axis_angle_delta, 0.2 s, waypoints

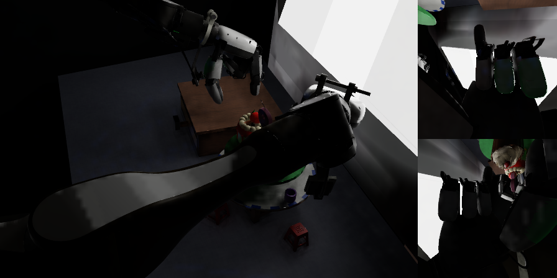R 529 -145 201, -36 54 -76, -86 -51 4, 64, tips 28 118 71, 31 30 78, 19 75 5, 35 73 -7, 50 72 -24. L 530 113 151, 7 -81 -59, 100 9 -1, 70, tips 36 -126 67, 38 -32 72, 19 -76 8, 34 -74 -5, 46 -74 -24. Camera 222 -608 667, 25 73 -64, 95 -32 0

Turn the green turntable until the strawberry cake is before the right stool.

right position: -2.0 -6.7 -0.6; rotation: -0.11 0.87 -0.48 6.3; gripper: 6.9; thumb: 0.0 -0.1 0.0; index: 0.0 0.1 0.0
left position: 1.3 -4.0 -1.1; rotation: -0.18 -0.20 -0.96 17.7; gripper: 7.5; thumb: 0.0 0.1 0.0; index: 0.0 0.0 0.0
